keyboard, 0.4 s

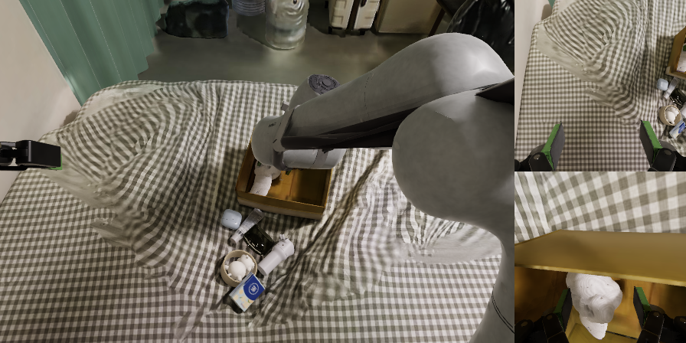R 46 784 539, -24 96 12, 94 26 -19, 75. L -332 408 286, -2 87 50, 100 0 5, 88. Camera 834, 0 83 55, 100 0 0

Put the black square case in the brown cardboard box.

R> a6 r79 s23 q4 l1 x14
